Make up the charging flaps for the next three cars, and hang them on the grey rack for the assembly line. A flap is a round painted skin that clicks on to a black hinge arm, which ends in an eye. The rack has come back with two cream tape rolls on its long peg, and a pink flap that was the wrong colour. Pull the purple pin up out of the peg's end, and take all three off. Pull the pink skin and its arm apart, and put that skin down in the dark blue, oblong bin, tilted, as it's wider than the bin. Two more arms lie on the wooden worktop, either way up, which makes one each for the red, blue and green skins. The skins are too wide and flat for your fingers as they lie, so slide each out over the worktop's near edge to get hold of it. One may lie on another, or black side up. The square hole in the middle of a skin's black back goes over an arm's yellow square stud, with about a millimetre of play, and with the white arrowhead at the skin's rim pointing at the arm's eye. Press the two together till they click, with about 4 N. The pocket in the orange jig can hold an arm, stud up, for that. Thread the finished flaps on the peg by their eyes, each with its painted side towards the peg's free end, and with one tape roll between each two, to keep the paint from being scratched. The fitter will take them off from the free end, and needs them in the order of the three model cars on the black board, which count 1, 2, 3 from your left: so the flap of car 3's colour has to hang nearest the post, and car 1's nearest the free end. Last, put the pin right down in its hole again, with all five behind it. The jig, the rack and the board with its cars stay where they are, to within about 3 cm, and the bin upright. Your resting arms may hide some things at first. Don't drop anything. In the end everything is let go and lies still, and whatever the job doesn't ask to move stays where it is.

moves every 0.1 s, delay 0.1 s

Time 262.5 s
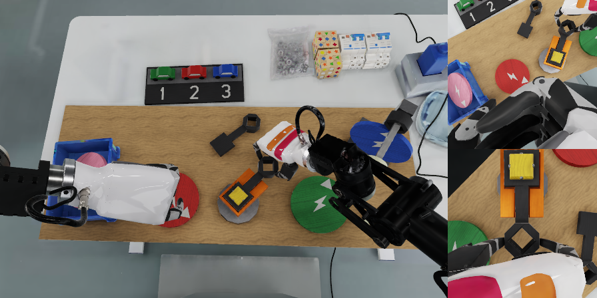C569 R519693313481596481430500572043e587627251 L470641285509594533590506457063e398562240

R500503500500500499526
R500501500500500500526
R500501500500500500520
R501500500500500500506
hold
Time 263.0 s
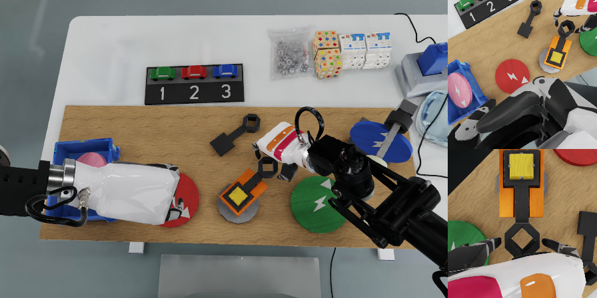C569 R519694313481596481430500572056e587626251 L470641285509594533590506457063e399562241

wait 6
R501492502 L495521511496489504505
R503484503 L490541522492478508505
R504477506 L488553523489476510506
R504477507 L489553521489476510505
R502485506 L489554521489476511506e520522534
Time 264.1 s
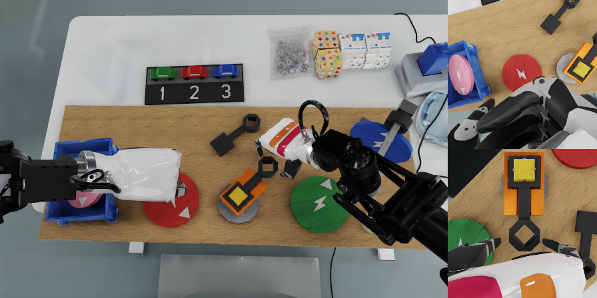C569 R520688313482596481430501571056e588624251 L466655295491597524598512485066e403565249

R501494504 L489554521490477510505e521528533
R500498502 L488557520489476510506
R500498501 L489556520489476510505
R500498501 L491554522490476510506
R500498501 L490554521490477510505
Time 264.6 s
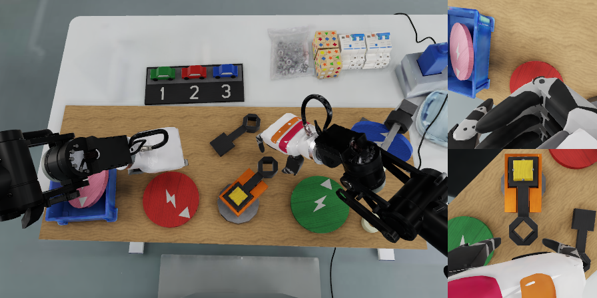C569 R520686314482596481430501571056e589623252 L459681309470595497591530528070e415578265

L494552515492483508505
L498551508494489505500
L501531500496495502500e512530503
L502513496e502514500
L500503497
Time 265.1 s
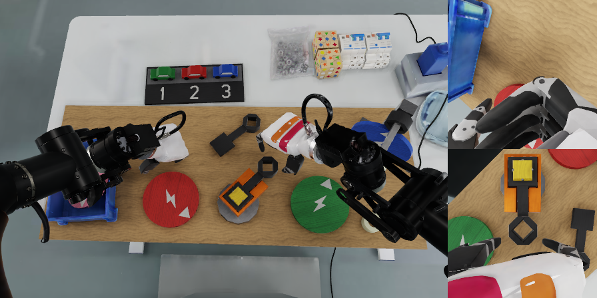C569 R520686314482596481430500571056e589623252 L457701315464591481580541544073e426595271

L499501498
hold
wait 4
L500509499
L500518498
L500518497
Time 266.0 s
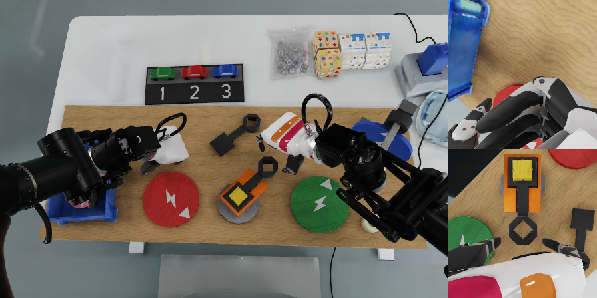C569 R520686314482597481430500571056e589623252 L456703315463591480579542544073e427597271

L501514497
L498507496
L495503492
L489501490500496501500
L484500489500492501500
